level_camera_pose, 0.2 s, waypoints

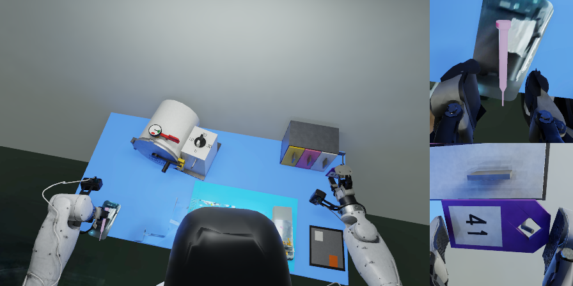R 476 1043 453, -13 8 99, 7 -99 9, 93. L -421 1104 298, 0 98 18, 100 0 -4, 40. Camera 1167, 1 87 48, 100 -1 0
R619761363487508599507401509093 L395776325500598518600500496040

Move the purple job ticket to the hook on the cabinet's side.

R624761364486506599505400507087
